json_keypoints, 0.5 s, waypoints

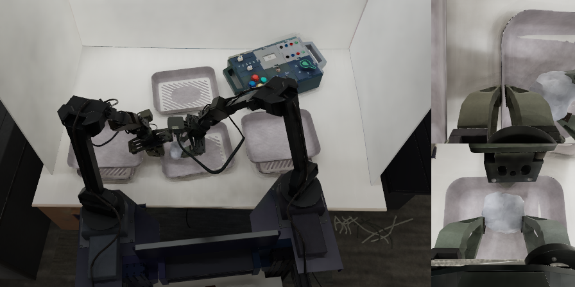R 248 55 56, -6 54 -84, 100 6 -3, 50. L 250 130 35, 0 -27 -96, 7 -96 27, 4. Camera -425 15 1233, 50 -6 -86, -12 -99 0
{"right": {"points": [254.8, -9.8, 157.1, 212.9, 52.6, 57.1, 283.1, 56.8, 55.1]}, "left": {"points": [249.4, 162.2, 151.0, 250.3, 118.6, 38.5, 248.7, 141.5, 32.2]}}

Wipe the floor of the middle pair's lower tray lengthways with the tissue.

{"right": {"points": [259.9, -62.6, 155.5, 229.2, 0.3, 54.9, 279.2, 3.0, 53.8]}, "left": {"points": [249.6, 162.2, 151.0, 250.4, 120.5, 38.1, 249.1, 139.7, 32.7]}}
